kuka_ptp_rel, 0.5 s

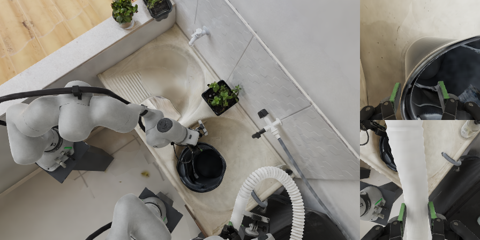R joints -10 -53 -37 -134 -14 93 -53, 196 -583 432, 21 15 -97, 33 -94 -7, 39. L joints -38 46 -18 -108 -3 179 -18, 408 -305 27, 13 -47 -87, -44 -81 38, 65. Camera 234 -316 1413, 17 12 -98, 57 -82 0

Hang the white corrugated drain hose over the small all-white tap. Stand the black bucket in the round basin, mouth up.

R: GRIP(0.0)
L: PTP_REL {A1 3.75, A2 -8.01, A3 -2.68, A4 -4.74, A5 -1.01, A6 -3.69, A7 0.53}
L: GRIP(64.7)
